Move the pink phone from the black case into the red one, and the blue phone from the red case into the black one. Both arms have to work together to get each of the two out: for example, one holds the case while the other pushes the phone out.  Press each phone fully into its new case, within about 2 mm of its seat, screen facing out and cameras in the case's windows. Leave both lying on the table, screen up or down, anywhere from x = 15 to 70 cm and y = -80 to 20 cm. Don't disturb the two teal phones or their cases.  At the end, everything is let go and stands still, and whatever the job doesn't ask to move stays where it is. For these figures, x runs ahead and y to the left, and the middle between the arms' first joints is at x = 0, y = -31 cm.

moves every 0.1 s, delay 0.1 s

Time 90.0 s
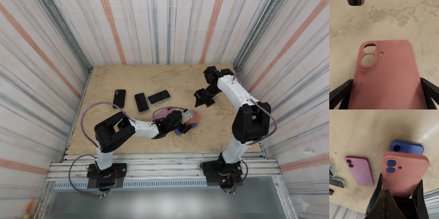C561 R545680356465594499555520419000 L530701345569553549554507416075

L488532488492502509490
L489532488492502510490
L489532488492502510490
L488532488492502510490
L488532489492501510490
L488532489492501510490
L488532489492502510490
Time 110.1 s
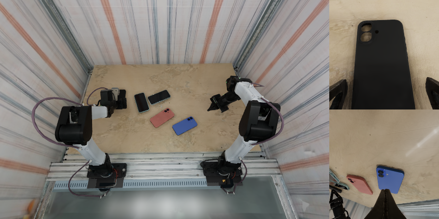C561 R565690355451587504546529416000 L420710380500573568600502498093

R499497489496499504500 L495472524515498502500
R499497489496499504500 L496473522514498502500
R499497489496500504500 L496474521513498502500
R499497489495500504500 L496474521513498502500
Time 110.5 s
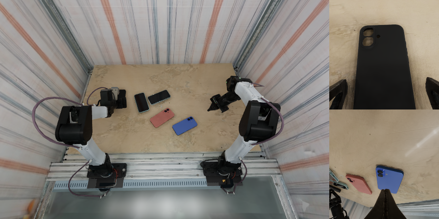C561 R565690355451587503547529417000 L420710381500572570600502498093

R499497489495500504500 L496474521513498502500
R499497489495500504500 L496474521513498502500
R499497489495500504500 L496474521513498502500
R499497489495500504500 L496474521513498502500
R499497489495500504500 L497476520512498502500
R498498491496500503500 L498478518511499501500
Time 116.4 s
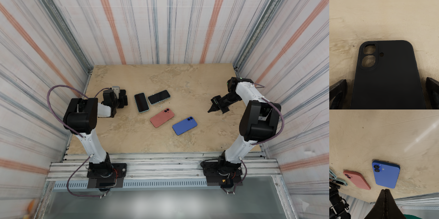C561 R565690352448586500546527416000 L418715391497562578600504501093

L500504496
L500505496
L501505496
L501504496
L501504496
L500505496
L500505496
L500504496
L501505496498500500462
L501505496498500500462
L500505496498500500480
L499505496498500500481
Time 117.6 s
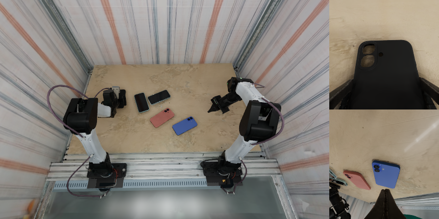C561 R565690352448586500546527416000 L418715391497562578600504501075

L500505496498500500481
L500505496497500500481
L500493497
L500482497
L503464496498501500490
L505446496
L524443490498507500490
L542450481496513501490
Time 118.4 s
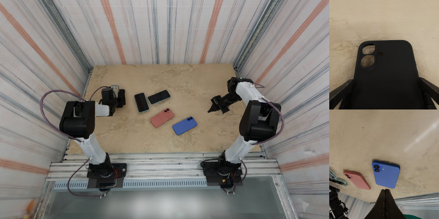C561 R565690352448586500546527416000 L419708389497564577600504500075

L564470467490519502490
L573484458486522502490
L574489455485523503490
L572488454486523504490
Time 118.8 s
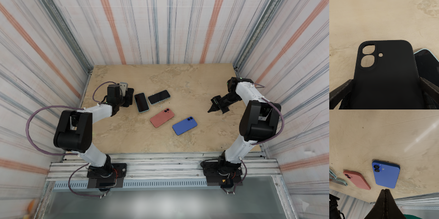C561 R565690352448586500546527416000 L437698381510569572598505481075

L572484455487523504490
L572482455488523504490
L570483455489523505490
L568485454489522506490
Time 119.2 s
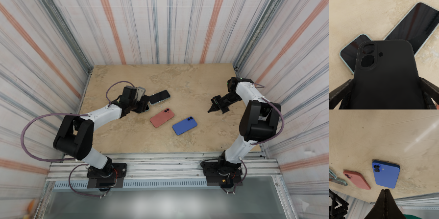C561 R565690352448586500546527416000 L462696369524578558590505456075

L567487454489522507490
L566491454488521508490
L563499455487520510490
L559505454487520512490
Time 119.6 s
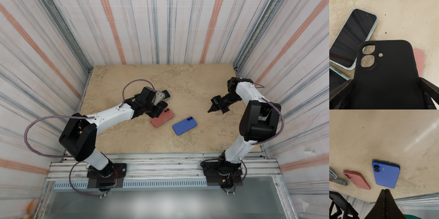C561 R565690352448586500546527416000 L487691358535582545574505433075

L553505456488518512490
L547504459489517512490
L539502464491515511490
L533502468492514511490
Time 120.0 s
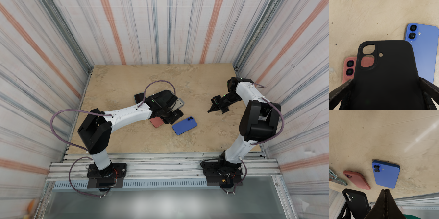C561 R565690352448586500546527416000 L508691347536588530559504419075

L520509473492511509490
L512515478493509508490
L501518484494505507490
L498517488495503505490
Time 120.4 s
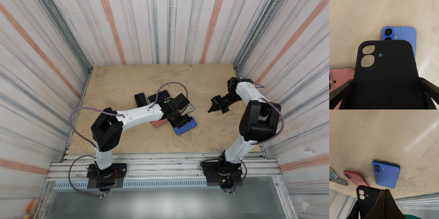C561 R565690352448586500546527416000 L517693343533591524550505414075

L498508490496503503490
L498504491497502502490
L498503491497502502490
L498503491497502502490
L498503492497502502490
L498503491497502502490
L498503491497502502490
L498503491497502502490
L498503492497502502490
L497503492497502502490
L497503492497502502490
L497503492497502502490
L497503492497502502490
L497503492497502502490
L497503493497502502490
L497503494497501502490
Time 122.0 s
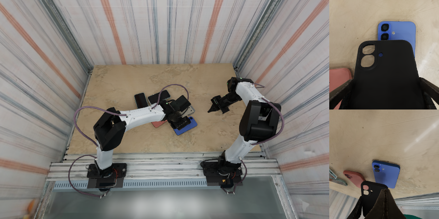C561 R565690352448586500546527416000 L517696341531592522549505413075

L497502495497501501490
L498502496
L499501496
L498502497
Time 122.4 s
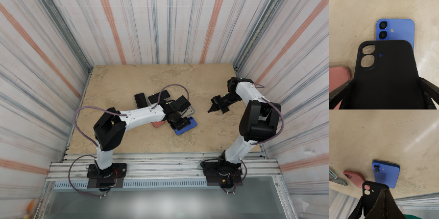C561 R565690352448586500546527415000 L516696340531593521548504412075

L498502497
L498502497
L498502497
L498502497
L498501498
L498501498
hold
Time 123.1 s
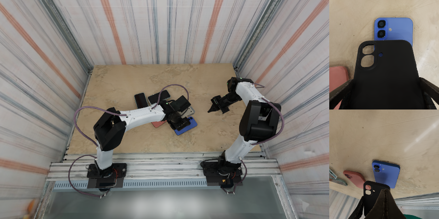C561 R565690352448586500546527415000 L516696340531593520547503412075

hold
hold
L508499503
L518497505500501500490
L529494508500502499490
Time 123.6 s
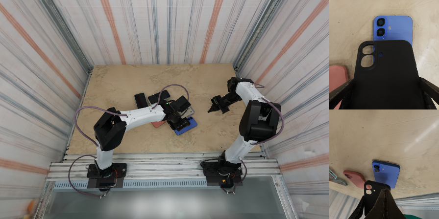C561 R565690352448586500546527415000 L516697340529594519547503412075

L537489510501503498490
L536489509501503498490
L532492508501503498490
L523502506
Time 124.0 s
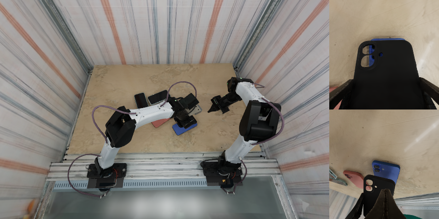C561 R565690352448586500546527415000 L526696343531593518545503411075

L517508505
L511511504
L509509503
L507506502
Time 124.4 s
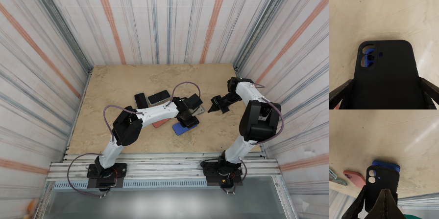C561 R565690352448586500546527415000 L530700344530594517544502410075

L507505502502500497490
L507504502502500497490
L507502502502500497490
L508499503502500496490
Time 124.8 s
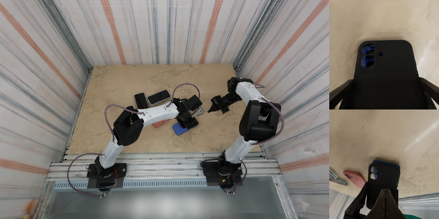C561 R565690352448586500546527415000 L530703344529594516544502410075

L508499503502500497490
L507499503502500497490
L507498503502500497490
L507498504502500497490
L508498503502500497490
L508498503502500497490
L507497503502500497490
L507498503502500497490
L507498503502500497490
L508498503502500497490
L507498504502500497490
L507498503502500497490
L507498503502500497490
L508498503502500497490
L507498503502500497490
L507498503502500497490
L507498503502500497490
L507498503502500497490
L507498503502500497490
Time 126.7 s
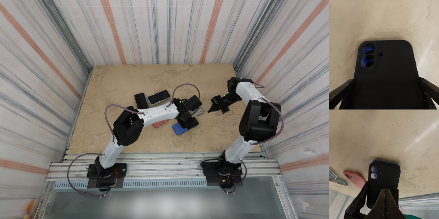C561 R565690352448586500546527415000 L530703344529594517544502410075

L507498503501500497490
L505499502
L503500501
L502500501
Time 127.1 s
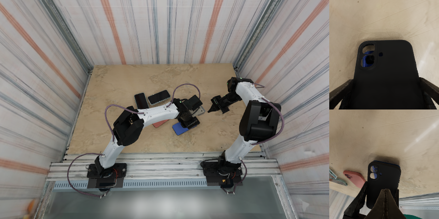C561 R565690352448586500546527415000 L532702344531593518544502410075

hold
hold
L500506500
L499512500500500501490
L495513499
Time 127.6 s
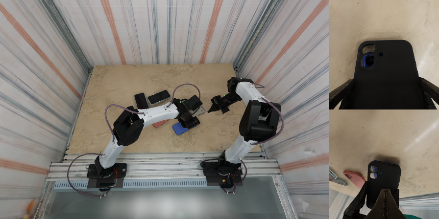C561 R565690352448586500546527415000 L532703344532593518544502410075

L492512497499500502490
L489509496
L486508495
L483509493500500500490
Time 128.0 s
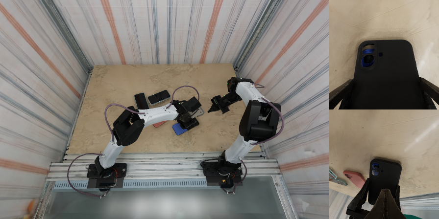C561 R565690352448586500546527415000 L531705344532593518544502410075

L480511491500500500490
L478513490501500498490
L476514489501500496490
R490504496 L475515489501500496490
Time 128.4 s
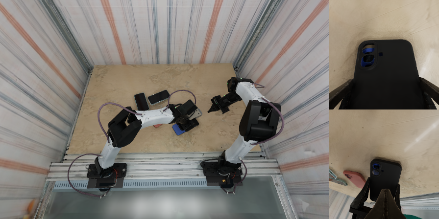C561 R565690352448586500546527415000 L530707343540589523544503410075

R480508492 L476515488501500496490
R469513488500501501500 L479514489500500496490
R461511490504501501500 L480513489500500497490
R470502499507502501500 L483511491
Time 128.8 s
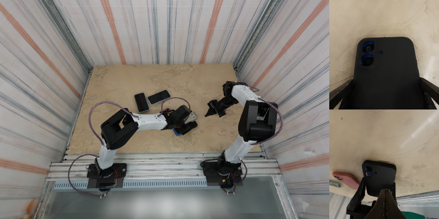C561 R560695346449585493547521414000 L527711341549583528544504410075

R471498504509503502500 L483511491498500500490
R472498506509504503500 L482512491497500500490
R470501502507503503500 L481512491497500500490
R471499502507503504500 L481512491497500501490
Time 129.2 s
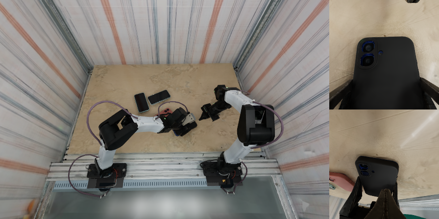C561 R552699343449586493547521414000 L526712341555578530544504410075

R475497505507503504500 L482511491497499502490
R479495506507503504500 L482511492496499503490
R481493507508502504500 L483511492496499504490
R483493507507502504500 L482511492496499504490
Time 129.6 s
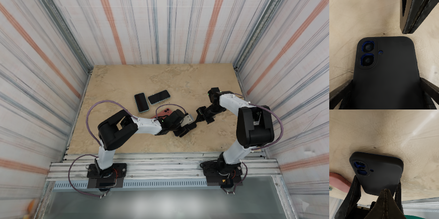C561 R546702341449586494546521414000 L526713340558575532543504410075

R486492507507501504500 L483510492495499505490
R486491507507501504500 L483510492495499506490
R486492505507501504500 L482511493494499507490
R484492504506501504500 L483511494495499507490
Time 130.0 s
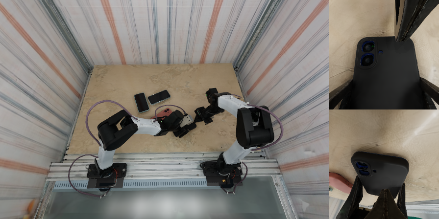C561 R544703341449586495545521413000 L525714340559574532543504410075

R485492504506501504500 L483511493495499507490
R487490506507501504500 L483511493495499507490
R490490507507500504500 L483511493495499507490
R491489507507500504500 L483511493495499507490
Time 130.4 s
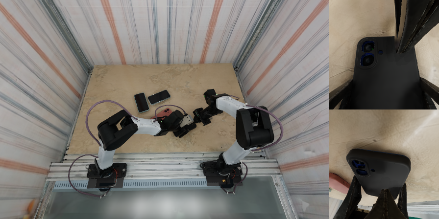C561 R542703340449586495544521413000 L525714340559574532543504410075

R491489507507500504500 L483511494495499507490
R491489507507500504500 L484509494495499506490
R491489507506500504500 L486509495495499506490
R492489506506500503500 L487509496495499506490
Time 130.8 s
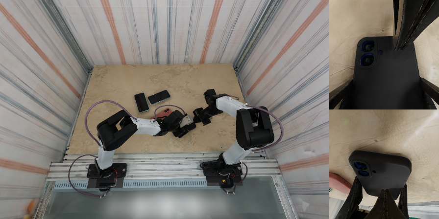C561 R542703340449586495544522413000 L525714339559574531543504410075

R492489506506500503500 L487509496496499506490
R492489506506499503500 L487509495496499506490
R492489506506499504500 L487509496496499506490
R492489506506499504500 L487509496496499506490
R492489506506499503500 L487509496496499506490
R492489506506500503500 L487509496496499506490
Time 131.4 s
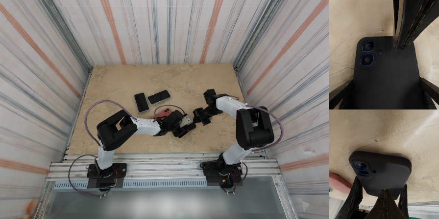C561 R542703340449586495544521413000 L525714339559574531543504410075

R492489506506500503500 L487509496496499506490
R492489506506499503500 L488509496496498505490
R492489506506499503500 L490509497497499504490
R492489507507499503500 L492509497497499504490
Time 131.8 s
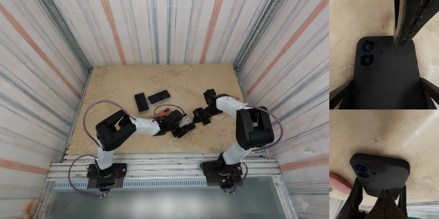C561 R542703340449586495544521413000 L523714339558576530543503410075

R492489507507499503500 L492509497497499504490
R492489507507499503500 L492509497497499504490
R492489507506499503500 L492509498497499504490
R492489507507499503500 L492509497497499504490
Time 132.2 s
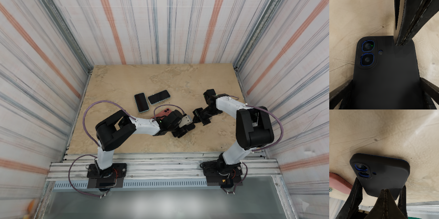C561 R542703340449586495544522413000 L523714339558576530543503410075

R494490506506500503500 L493509497498499504490
R495491506505500503500 L493509498498498504490
R495492505504500503500 L493509498498498504490
R495493505504500503500 L493509498498498504490
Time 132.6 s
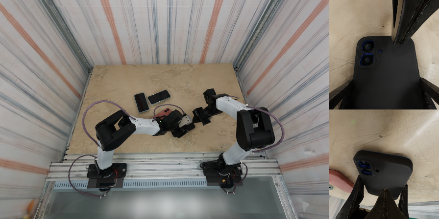C561 R541703340449586497545523414000 L523714339558576530543503410075

R495493505504500503500 L493509498498499504490
R495493505504500503500 L493509498498499504490
R495493505504500503500 L493509498498499504490
R495493505504500503500 L493509498498499504490
R496493505504500502500 L493509498498499504490
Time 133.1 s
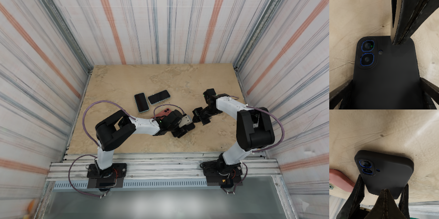C561 R541702340448585497544524414000 L523714339558576530543503410075

R497495503503500502500 L493509498498499504490
R498498502 L494509498498499504490
R498500500 L494508498498499503490
L494508498498499503490
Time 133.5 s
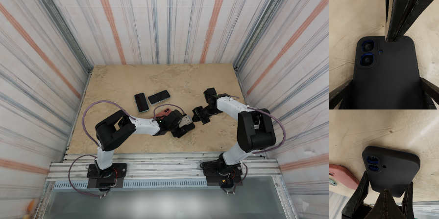C561 R540701341446584500544528414000 L523714339558576530543503410075

L494508498498499503490
L494508498498499503490
L494508498498499503490
L494508498498499503490
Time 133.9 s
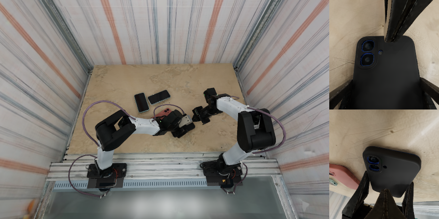C561 R540701342446584500544528415000 L523714339558576530543503410075

L494508498498499503490
L494508498498499503490
L494508498498499503490
L494509498499499501490
L494510498500499500490
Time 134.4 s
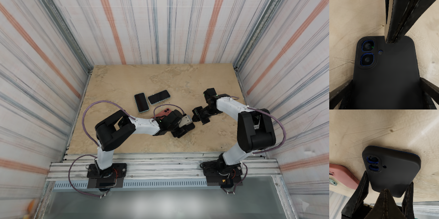C561 R540701341446584500544528415000 L523714339558576530543503410075

R497504499 L495511498501499497490
R493508498 L496511498502500495490
R490512498 L496512498502500495490
R489514499500501500500 L498512499502500494490
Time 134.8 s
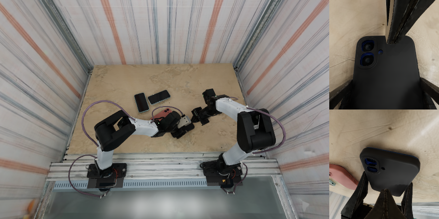C561 R539702340446584499544528415000 L522714338561573532543503410075

R489515501 L498512499501500497490
R489516501 L499512499
R493518500499503498500 L500510500499500499490
R498521499497503496500 L502508500499500498490
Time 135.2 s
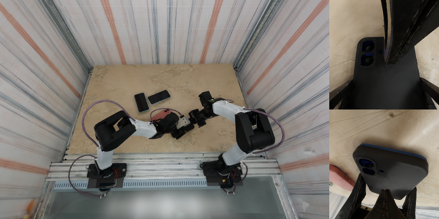C561 R535705339445584500544529415000 L522714338563570533543504410075

R507525496495503492500 L503506501500500498490
R514529493494502488500 L504504502500500497490
R517529491494502487500 L504504502500500497519
R518527492494502487500 L504504502500500497519
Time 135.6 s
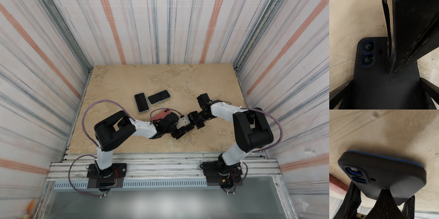C561 R534708338447585499543526414000 L522714338563570533543504410077

R516525492494501488500 L504504502500500497516
R516524492494501488500 L504504502500499497500
R516524492494501488500 L502493501501499496500
R516524492494501488500 L500482501502499495500
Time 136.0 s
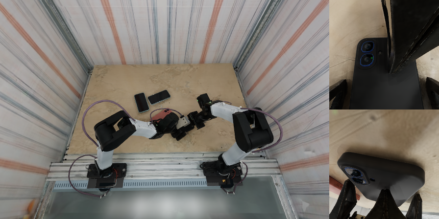C561 R534709338447585499543526414000 L522714338564570533542504410093

R516524491494501488500 L498466499503499494500
R516524492494501489500 L498449500504499492500
R519511495495501491500 L499436501506499489500
R522498498496500493500 L503423504509500485500
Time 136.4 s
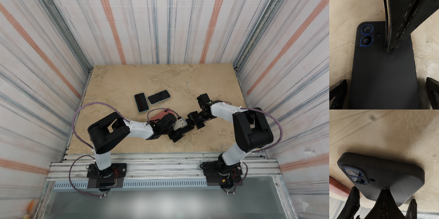C561 R534709338447585499543526413000 L515713334559575530543503410093

R525480501498500495500 L506422506510500483500
R528463505499500498500 L506427505510500483500
R529451512503499501540 L508439505509501485500
R531449514503497503540 L510447505509501486500
